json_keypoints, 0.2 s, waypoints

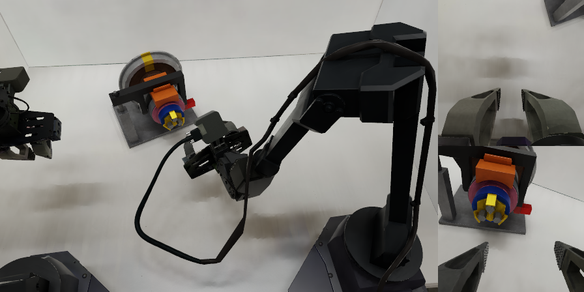R 311 -26 139, 90 26 -34, 33 -93 15, 67. L 258 298 206, 16 1 -99, -2 -100 -1, 27. Camera -119 -3 715, 56 -8 -83, -15 -99 -1
{"right": {"points": [202.8, -58.0, 179.4, 297.1, 14.3, 132.7, 325.5, -67.0, 145.4]}, "left": {"points": [239.4, 296.9, 324.5, 257.7, 274.1, 205.7, 258.7, 321.3, 206.2]}}

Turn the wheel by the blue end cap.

{"right": {"points": [196.3, -47.9, 156.9, 295.5, 26.9, 127.1, 322.2, -56.0, 136.6]}, "left": {"points": [239.1, 296.6, 324.3, 257.5, 273.5, 205.6, 258.5, 321.4, 206.1]}}
